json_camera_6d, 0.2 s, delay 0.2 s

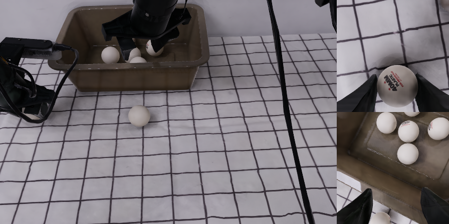R -49 -115 553, -23 36 90, 89 -29 35, 50. L -255 -2 591, 8 42 90, 99 8 -13, 39. Camera 443, -3 -69 -73
{"right": {"position": [-0.049, -0.115, 0.553], "rotation": [-0.384, -0.886, 0.258, 0.893, -0.286, 0.348], "gripper": 0.050}, "left": {"position": [-0.255, -0.002, 0.591], "rotation": [0.127, -0.903, 0.411, 0.988, 0.081, -0.129], "gripper": 0.039}}

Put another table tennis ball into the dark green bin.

{"right": {"position": [-0.047, -0.089, 0.528], "rotation": [-0.515, -0.835, 0.195, 0.819, -0.411, 0.401], "gripper": 0.059}, "left": {"position": [-0.247, -0.047, 0.555], "rotation": [0.102, -0.909, 0.405, 0.992, 0.063, -0.110], "gripper": 0.034}}
